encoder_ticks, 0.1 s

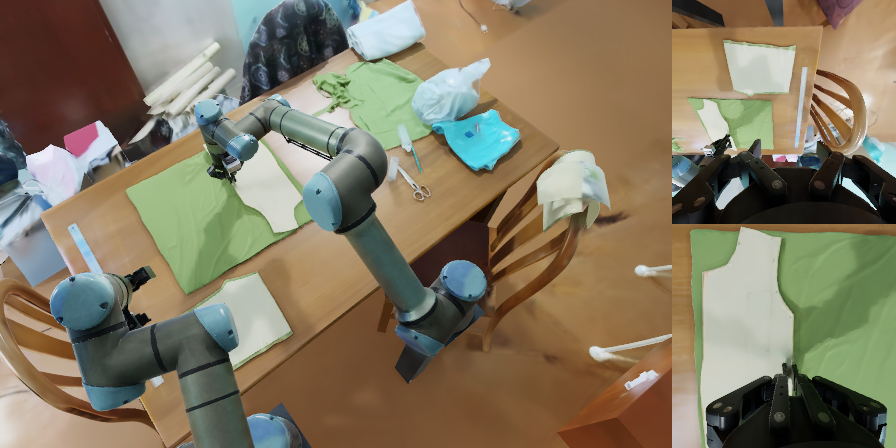R joints 100 -43 61 -109 -91 13, 748 -34 63, 0 0 -100, 3 100 0, 9. L joints 72 -127 112 -104 -83 -14, 373 366 419, 49 -1 -87, 1 100 -1, 88. Camera -165 229 1276, 40 -31 -86, -61 -79 0
3188,1563,2741,809,1017,2197,9,2873,601,3324,866,1108,1885,88

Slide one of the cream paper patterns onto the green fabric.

3189,1564,2745,804,1017,2197,0,2873,601,3324,866,1108,1885,88
